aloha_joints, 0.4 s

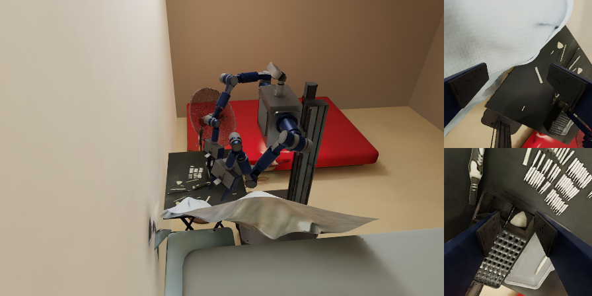R joints 7 116 104 57 -16 30 8, 404 4 61, 14 13 -98, 54 -84 -4, 46. L joints -118 -101 99 -133 15 143 -38, 398 391 189, 32 -1 -95, 59 -78 20, 86. Camera 490 1561 1277, -8 -82 -56, -99 10 0
[-2.052, -1.761, 1.734, -2.323, 0.253, 2.495, -0.662, 1.00, 0.128, 2.033, 1.822, 1.001, -0.279, 0.518, 0.139, 0.54]

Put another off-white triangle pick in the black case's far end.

[-2.034, -1.808, 1.824, -2.256, 0.279, 2.417, -0.691, 0.95, 0.192, 1.979, 1.858, 1.055, -0.288, 0.535, 0.098, 0.53]
